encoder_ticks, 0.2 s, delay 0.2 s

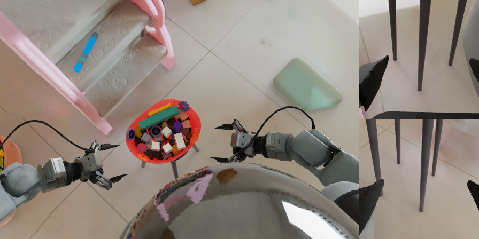R joints -104 48 35 117 7 -4 -37, 268 -159 291, 46 66 -59, 85 -53 7, 92. L joints 155 31 -71 -96 -49 -24 27, 324 122 290, 0 -80 -60, -100 1 -1, 92. Camera 119 14 1236, 26 -11 -96, -37 -93 0
863,2595,2441,3384,2129,2003,1628,92,3808,2401,1242,958,1494,1776,2351,92

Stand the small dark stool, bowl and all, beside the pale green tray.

886,2597,2415,3375,2115,1999,1631,92,3793,2442,1279,969,1483,1760,2331,92
